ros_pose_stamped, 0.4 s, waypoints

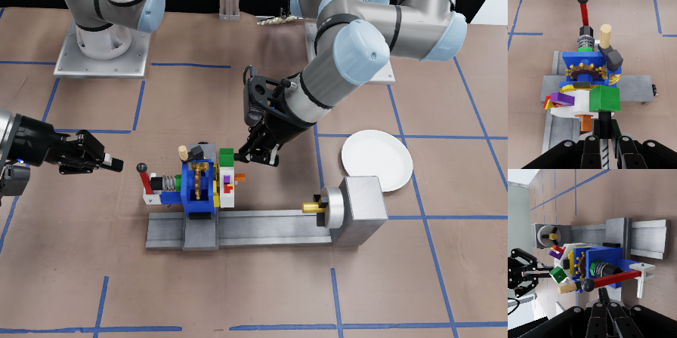R 534 -200 207, -2 82 -58, 2 -58 -82, 0. L 497 41 193, 1 -49 -87, -100 -2 0, 14. Camera 869 17 792, -49 6 -87, 2 100 5
right_pose: {position: {x: 0.5340, y: -0.2000, z: 0.2071}, orientation: {x: -0.888, y: -0.013, z: 0.007, w: 0.460}}
right_gripper: {position: 0.0000}
left_pose: {position: {x: 0.4974, y: 0.0405, z: 0.1928}, orientation: {x: 0.692, y: -0.675, z: 0.182, w: 0.177}}
left_gripper: {position: 0.0145}

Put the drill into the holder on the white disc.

right_pose: {position: {x: 0.5335, y: -0.2001, z: 0.2072}, orientation: {x: -0.891, y: -0.018, z: 0.006, w: 0.454}}
right_gripper: {position: 0.0009}
left_pose: {position: {x: 0.4972, y: 0.0371, z: 0.1928}, orientation: {x: 0.693, y: -0.675, z: 0.182, w: 0.177}}
left_gripper: {position: 0.0003}
